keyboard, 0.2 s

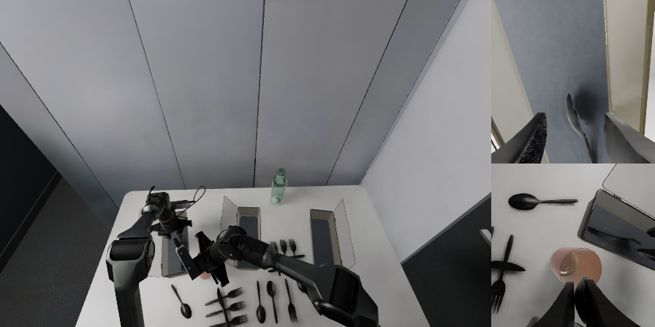R -127 754 276, -44 89 9, -52 -34 78, 6. L -283 917 448, 7 99 -10, 99 -6 14, 41. Camera 976, 0 73 68, 100 -1 0

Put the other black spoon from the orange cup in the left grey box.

R> d3 r8 s1 k3 e2 j1 x6 L> a6 r1 s7 k1 j3 x41
